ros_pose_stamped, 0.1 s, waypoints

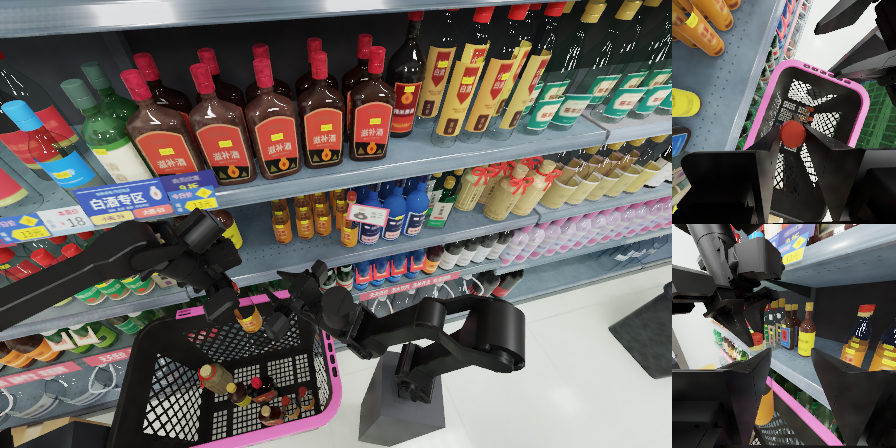R 233 -122 174, 70 71 -1, 71 -70 0, 45. L 243 -24 167, 13 -33 -93, -93 -37 0, 22. Camera -104 -198 736, 64 -13 -75, -20 -98 0
right_pose: {position: {x: 0.2325, y: -0.1217, z: 0.1742}, orientation: {x: -0.656, y: -0.275, z: -0.648, w: 0.272}}
right_gripper: {position: 0.0450}
left_pose: {position: {x: 0.2429, y: -0.0240, z: 0.1671}, orientation: {x: 0.815, y: -0.551, z: 0.149, w: 0.102}}
left_gripper: {position: 0.0220}

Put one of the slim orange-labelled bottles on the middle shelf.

right_pose: {position: {x: 0.2090, y: -0.0748, z: 0.1663}, orientation: {x: -0.652, y: -0.280, z: -0.647, w: 0.279}}
right_gripper: {position: 0.0449}
left_pose: {position: {x: 0.2465, y: -0.0160, z: 0.1935}, orientation: {x: 0.816, y: -0.548, z: 0.153, w: 0.102}}
left_gripper: {position: 0.0000}
